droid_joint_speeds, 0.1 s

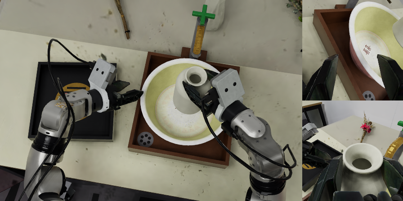R joints -63 -28 1 -14 42 70 16, 380 -18 241, 65 72 -27, 73 -68 -4, 45. L joints -49 49 -7 15 -62 64 -20, 382 121 117, 58 -66 -48, -47 -75 46, 48. Camera 65 19 941, 34 6 -94, 18 -98 0

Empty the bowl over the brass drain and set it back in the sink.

[0.70, 0.09, 0.46, 0.18, -0.44, -0.99, 0.16, 0.80, 1.15, 0.44, 0.26, -0.61, 0.41, -1.32, -0.97, 0.40]
